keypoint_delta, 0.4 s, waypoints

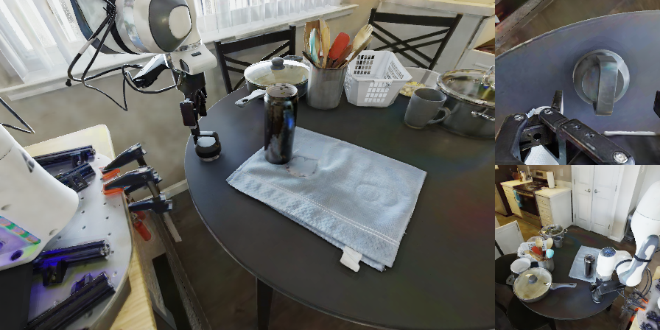R -152 369 557, -1 100 0, 8 1 100, 88. Camera 482, -4 69 73, 100 5 0

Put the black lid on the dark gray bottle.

R502509504500500501505499500
